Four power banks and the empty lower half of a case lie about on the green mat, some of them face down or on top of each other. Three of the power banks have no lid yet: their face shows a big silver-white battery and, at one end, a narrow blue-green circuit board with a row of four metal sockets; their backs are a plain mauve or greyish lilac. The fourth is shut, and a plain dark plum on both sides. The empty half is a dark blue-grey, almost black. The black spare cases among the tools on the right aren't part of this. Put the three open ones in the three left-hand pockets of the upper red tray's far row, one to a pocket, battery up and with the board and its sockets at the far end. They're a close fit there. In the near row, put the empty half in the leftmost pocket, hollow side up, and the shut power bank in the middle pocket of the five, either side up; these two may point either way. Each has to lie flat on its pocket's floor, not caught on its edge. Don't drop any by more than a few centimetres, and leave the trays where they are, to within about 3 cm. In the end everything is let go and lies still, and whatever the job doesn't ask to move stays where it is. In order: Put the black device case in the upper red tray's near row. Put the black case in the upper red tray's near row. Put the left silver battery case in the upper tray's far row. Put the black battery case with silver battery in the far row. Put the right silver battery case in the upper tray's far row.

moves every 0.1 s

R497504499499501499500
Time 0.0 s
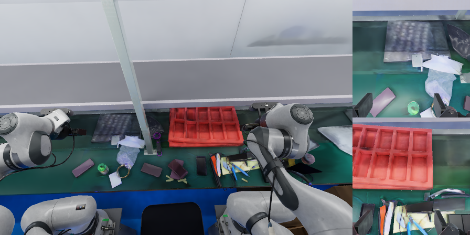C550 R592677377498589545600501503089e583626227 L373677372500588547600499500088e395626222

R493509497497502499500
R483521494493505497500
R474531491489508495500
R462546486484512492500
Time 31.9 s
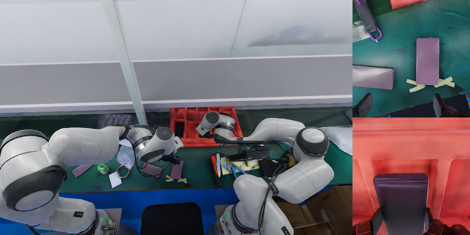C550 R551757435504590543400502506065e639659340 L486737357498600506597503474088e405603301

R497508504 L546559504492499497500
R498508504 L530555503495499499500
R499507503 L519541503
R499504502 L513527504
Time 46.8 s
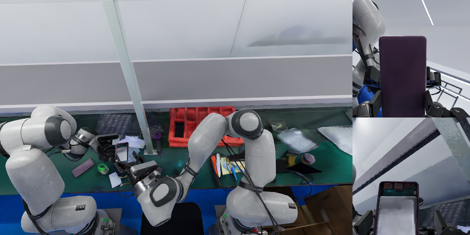C550 R432684349443501582569554548089e563639357 L432690342573459446433445451064e379615332

R490498498
R492497498
R494497499
R497498499
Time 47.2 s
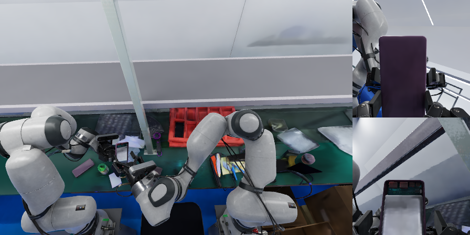C550 R430683349441499581567555549089e562636355 L432690342573459446433445451064e379615332

hold
R501502501
R502503501
R502503501
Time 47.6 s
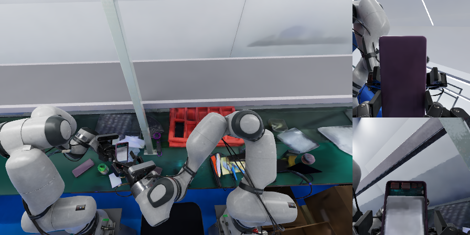C550 R430683349441499581567555549089e562634354 L432690342573459446433445451064e379615332

R501503500
R501502500
hold
hold
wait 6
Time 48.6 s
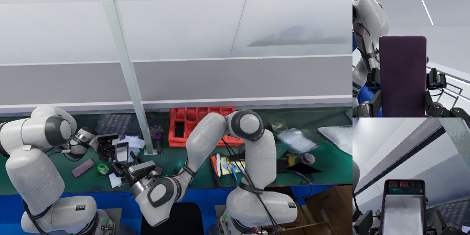C550 R430684349442500581567555549089e562635354 L432690342573459446433445451064e379615332

hold
hold
hold
R501498500
R501498500
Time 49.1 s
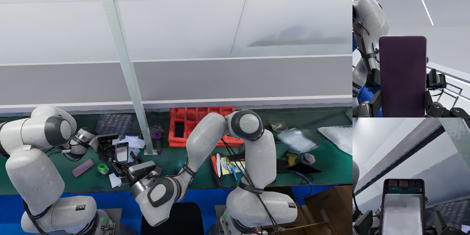C550 R430684349442500581567556549089e562635354 L432690342573459446433445451064e379615332

R501498500501500500460
R501498500501500500460
R501498500501500500460
R501498499500500500460
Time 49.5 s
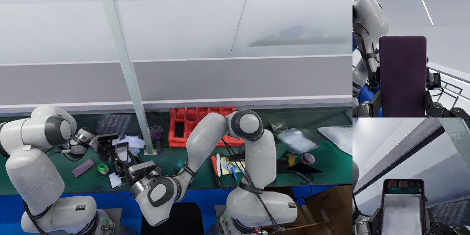C550 R430684349442500581568555549066e562635354 L432690342574459446433445451064e379615332

R501498499500500501460
R501498500500500501460
R501498500500500501460
R501498500500500501460
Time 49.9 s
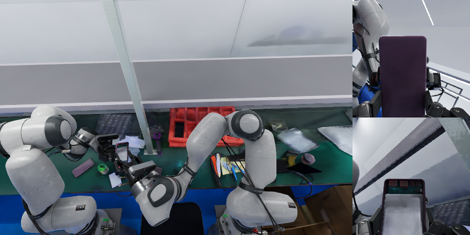C550 R430684349442500581568555549065e562635354 L432690342574459446433444451064e379615332

hold
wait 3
L499500499500501499524
L499500499500501499524
L499500499500501499524
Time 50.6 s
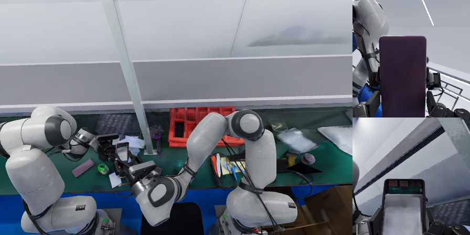C550 R430684349441500581567555549065e562635355 L432690342574459446433444451075e379615332

L499500499500501499518
L499500499500501499508
hold
hold
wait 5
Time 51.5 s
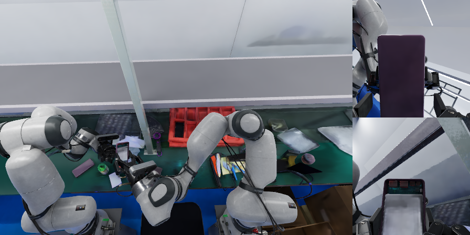C550 R431683349441500581567556549065e563636355 L432690341573458446432445452089e379616332

R503497497 L495504504
R507495493 L491507508
R521493486499501499490 L481517516503499502500
R536494481498502497490 L473527524506498504500
R553515493491505491490 L484539518517496512500
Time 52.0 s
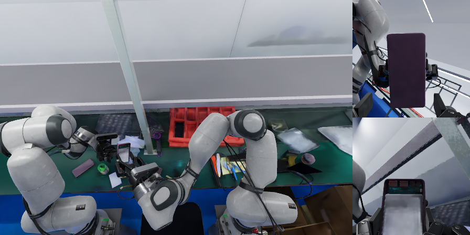C550 R435681345442500582567557548065e565635355 L428693344574462444433445449089e379616333

R564536507486508486490 L499549510527494519500
R570553521481510482490 L516550500534494525500
R572561527478511480490e558540525 L525545492538495529500
R571563527476511479490e560545524 L530539489540496532500
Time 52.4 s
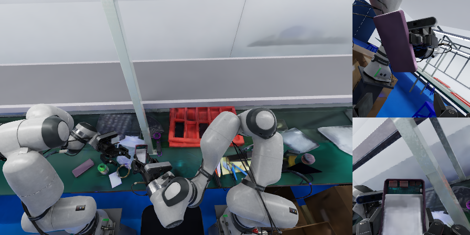C550 R454694352453521586580552531065e578639359 L431710346581498441448449431089e381612326

R568563524475511479490 L530535489540497534500
R566562521474510480490 L529532494539498535500
R564562519474509480490 L526531500538497536500
R563561519473508481490 L524530507536497537500
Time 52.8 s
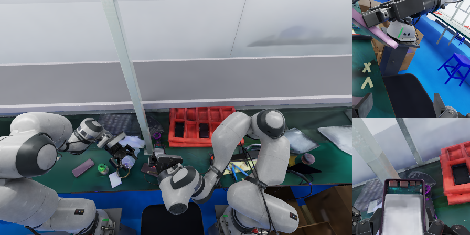C550 R475712362473548584592539508065e594649362 L440722346571547447460465415089e388601302

R562561519473507482490 L521529513534497538500
R561560523474506483490 L518529518533498539500
R561559527475505484490e561523483 L515529521533499540500
R559555532476504485490e560519477 L512530524532500539500
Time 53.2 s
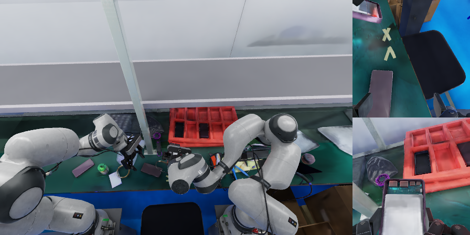C550 R495728372493567574597521491065e611657360 L447731352542585468467481407089e392599285

R558550538478503487490 L511530527532500538500
R555544545480502489490 L509538526528500533500
R552540549481500490490 L509547525524500528500
R550538551482499492490 L506551518515499518500
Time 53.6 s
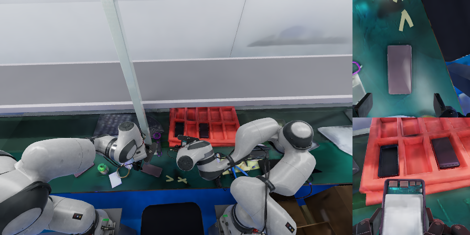C550 R515741389507578563598505482065e627661352 L450741359505600496465498406089e398599285

R549537553483498493490 L505553513507498509500
R545534557485498494490 L503543509502496502500
R542531561486497496490 L503533507500495499500
R534526567489495498490 L504519506499495498500
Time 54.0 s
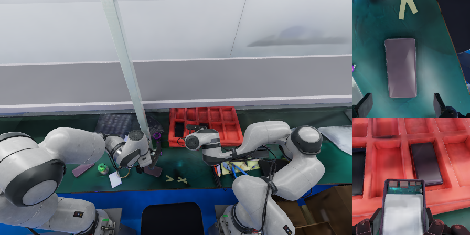C550 R532750408516583553598494480065e635664346 L450753360498600500464499407089e400601298

R528521573491494500490 L504509505500495498500
R522516579493493503490 L503504506500495498500
R517512583495492504490 L502501506501495498500
R514510586497492506490 L501501505501495498500
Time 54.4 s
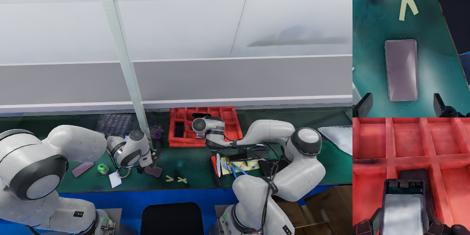C550 R543753432515585550598492483065e637667345 L451754360499600499464499407089e400602301

R512511587498492506490 L501502505501495498500
R510512588498491506490e482516520 L500502503500496499500
R508513589498491506490e476515525 L500502501
R506512584498492506490
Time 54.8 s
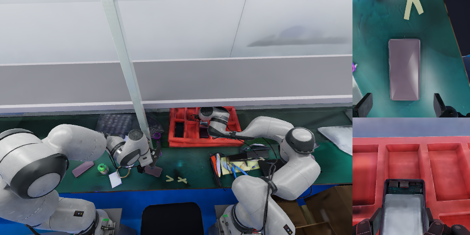C550 R551754458510586551599496488065e634672349 L451754361500600499467499405089e400602302

R505509578498493506490
R501510564498494505490
R499513552498495504490e471506523
R494518534498495504490e476500518
